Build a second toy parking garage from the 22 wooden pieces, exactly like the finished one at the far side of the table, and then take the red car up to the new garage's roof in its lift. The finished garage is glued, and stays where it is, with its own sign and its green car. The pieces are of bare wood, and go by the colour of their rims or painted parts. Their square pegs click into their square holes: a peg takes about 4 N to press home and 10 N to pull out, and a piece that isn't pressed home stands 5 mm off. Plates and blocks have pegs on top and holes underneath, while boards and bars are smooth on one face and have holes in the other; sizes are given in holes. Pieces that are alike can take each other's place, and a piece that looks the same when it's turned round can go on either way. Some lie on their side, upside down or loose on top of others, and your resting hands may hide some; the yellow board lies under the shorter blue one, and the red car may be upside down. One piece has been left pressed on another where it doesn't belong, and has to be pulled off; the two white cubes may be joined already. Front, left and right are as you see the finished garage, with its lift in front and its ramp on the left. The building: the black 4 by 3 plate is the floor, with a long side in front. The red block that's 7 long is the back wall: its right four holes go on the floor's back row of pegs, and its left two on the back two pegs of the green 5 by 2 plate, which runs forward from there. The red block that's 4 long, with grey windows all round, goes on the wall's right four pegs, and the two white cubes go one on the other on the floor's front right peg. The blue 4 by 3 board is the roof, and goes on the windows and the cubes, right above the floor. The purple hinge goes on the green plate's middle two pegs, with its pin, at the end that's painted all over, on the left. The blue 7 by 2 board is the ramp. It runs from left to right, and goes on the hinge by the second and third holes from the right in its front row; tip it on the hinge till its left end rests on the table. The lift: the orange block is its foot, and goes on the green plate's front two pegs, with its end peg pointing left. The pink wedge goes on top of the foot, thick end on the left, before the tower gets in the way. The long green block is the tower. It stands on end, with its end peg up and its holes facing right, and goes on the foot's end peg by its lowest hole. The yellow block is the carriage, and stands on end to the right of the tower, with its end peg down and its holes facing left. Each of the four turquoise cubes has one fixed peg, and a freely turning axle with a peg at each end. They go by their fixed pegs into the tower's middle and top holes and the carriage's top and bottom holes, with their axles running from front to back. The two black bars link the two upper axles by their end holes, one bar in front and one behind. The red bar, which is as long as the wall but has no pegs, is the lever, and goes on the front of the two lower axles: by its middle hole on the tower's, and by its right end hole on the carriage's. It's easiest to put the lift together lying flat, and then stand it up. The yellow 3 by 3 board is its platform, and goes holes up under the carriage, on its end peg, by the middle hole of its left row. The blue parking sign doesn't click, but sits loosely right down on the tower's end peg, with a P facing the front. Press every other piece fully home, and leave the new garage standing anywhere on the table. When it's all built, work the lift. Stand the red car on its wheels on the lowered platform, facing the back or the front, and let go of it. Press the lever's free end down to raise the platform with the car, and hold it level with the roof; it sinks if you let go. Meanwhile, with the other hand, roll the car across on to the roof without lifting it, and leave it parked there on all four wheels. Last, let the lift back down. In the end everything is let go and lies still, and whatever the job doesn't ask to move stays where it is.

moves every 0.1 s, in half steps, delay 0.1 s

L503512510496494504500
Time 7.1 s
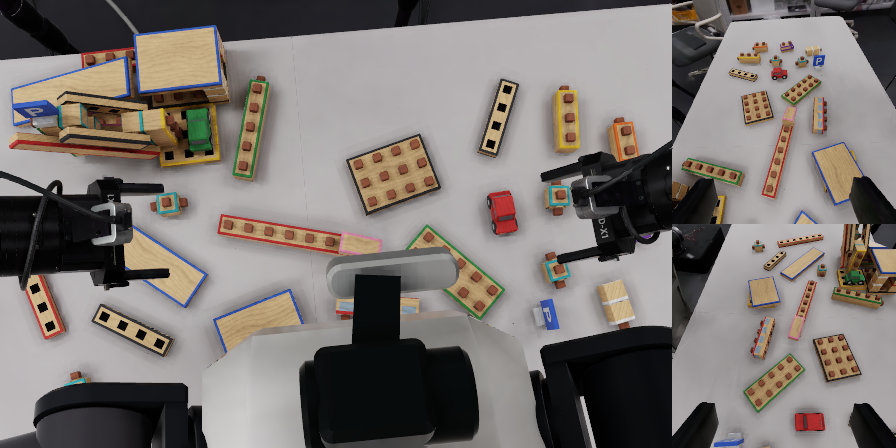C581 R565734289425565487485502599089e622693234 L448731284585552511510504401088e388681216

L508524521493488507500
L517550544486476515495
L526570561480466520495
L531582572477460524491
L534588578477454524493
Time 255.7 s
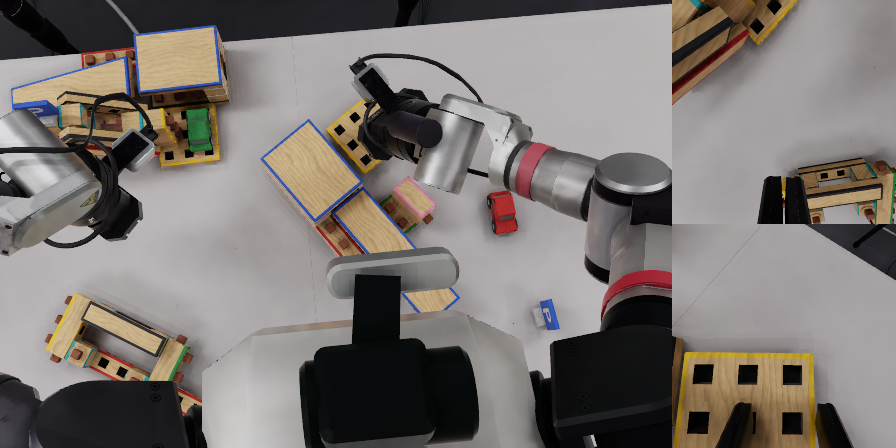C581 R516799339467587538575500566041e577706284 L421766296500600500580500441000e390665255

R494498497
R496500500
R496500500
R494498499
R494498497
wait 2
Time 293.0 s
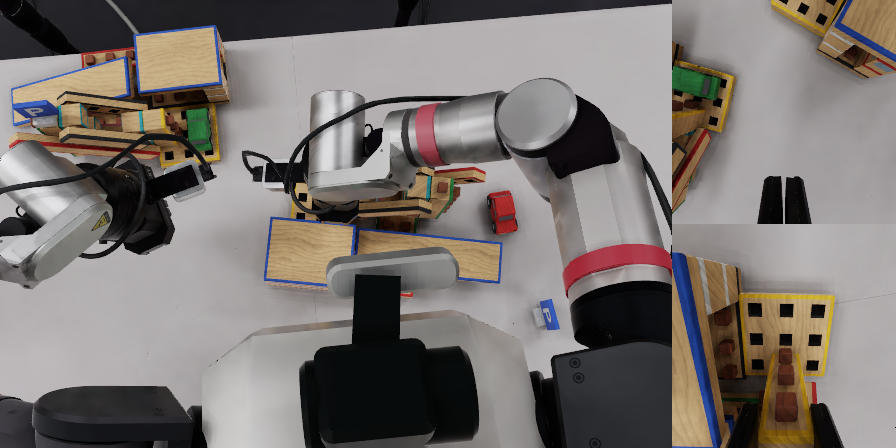C581 R501784307501600499508500600031e552685300 L439766296524597511540501408000e389680241

R494498501
R496498502
R496498502
R496498502
R496498502
R496498502
R496498502
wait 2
R498500502502500502514
R498500502500500502514
R502500502500502500512
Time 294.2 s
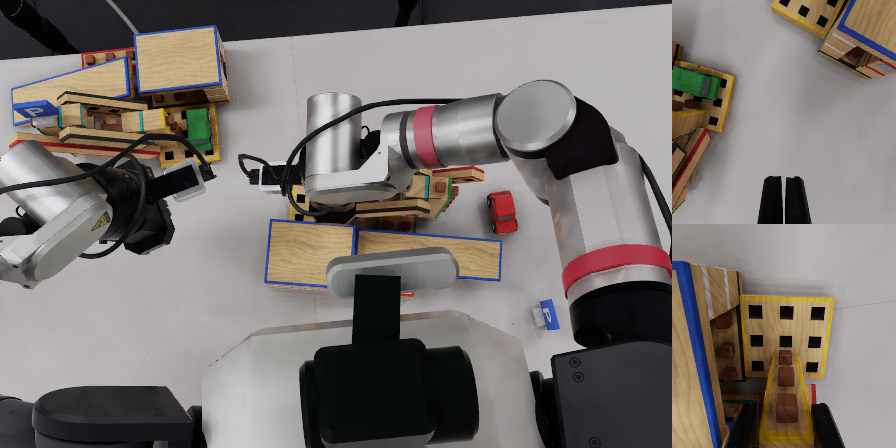C581 R499784306500600500505500600038e552686299 L439766296524597511540501408000e389680241

R508502503
R506502501
R504500500
hold
R502492500
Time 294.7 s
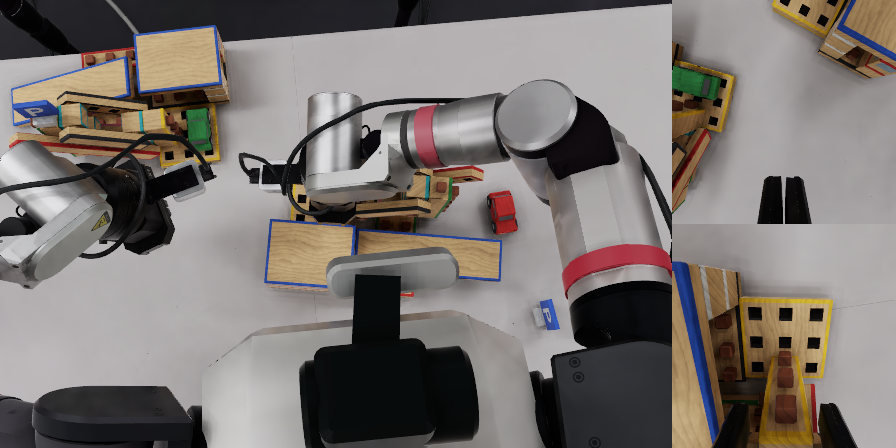C581 R499784307500600500506500600044e553686300 L439766296524597511540501408000e389680241

R502484500
R500466498
R499454494
R503454470500498500500
R510458447498496498500
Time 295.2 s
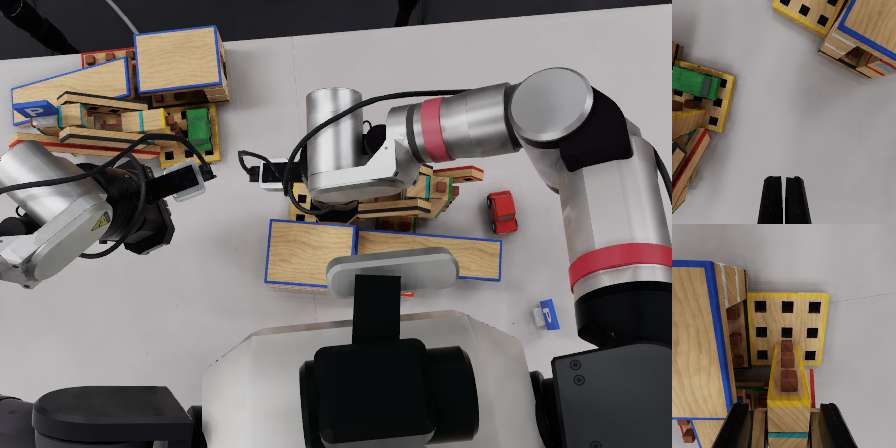C581 R500776305501600500506500600044e555682301 L439766296524597511540501408000e389680241

R519476416500492500493
R525490396500492500493e526514497
R541504382498490500485e529532489
R546510386498490502488
R570518407498490500481
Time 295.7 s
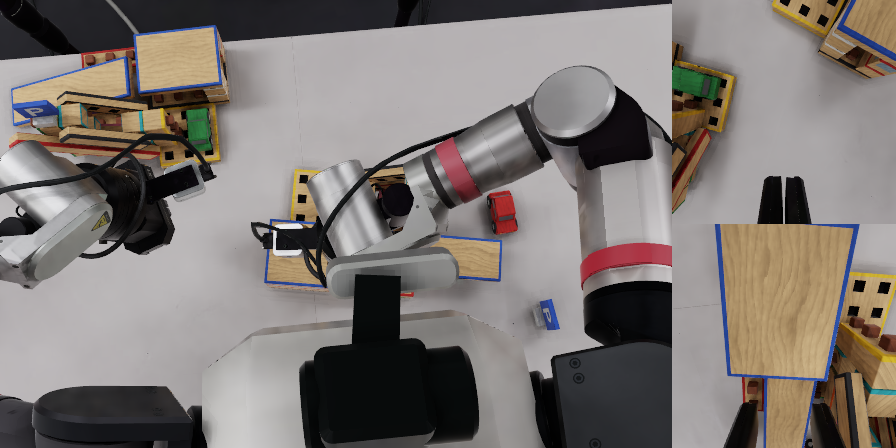C581 R507773281501600500500500600031e562683301 L439766296524597511540501408000e389680241

R586522429500490500486
R606524469500490500487
R613524498498488500493e624510469
R613526532500492500490e635500458
R610528544498496500493
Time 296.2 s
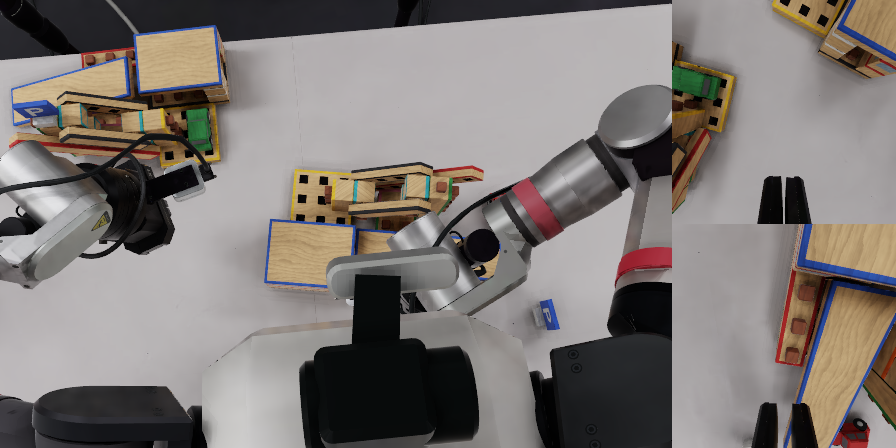C581 R532778272501600500489500599004e581686297 L439766296524597511540501408000e389680241

R595526556500496500500
R589528556500496500500e579482460
R562520541e561498460
R540514522500502500500
R513506511
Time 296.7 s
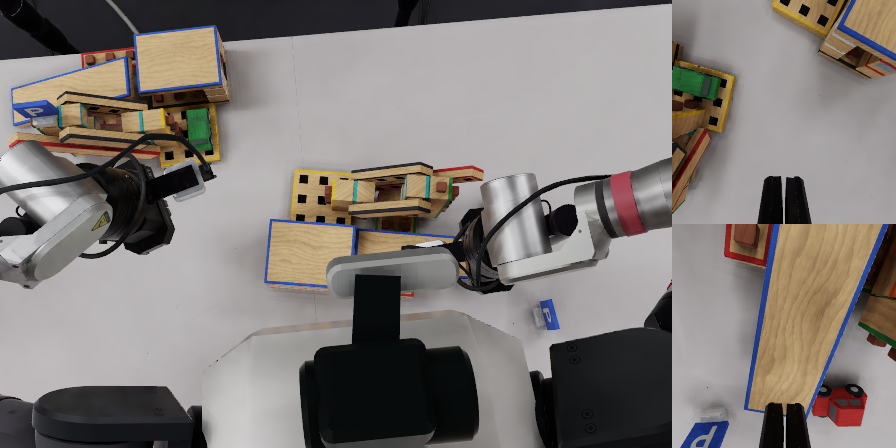C581 R553784283501600500486500599000e602681288 L439766296524597511540501408000e389680241

R506502503
hold
hold
R500506498
R500512498
R498522500
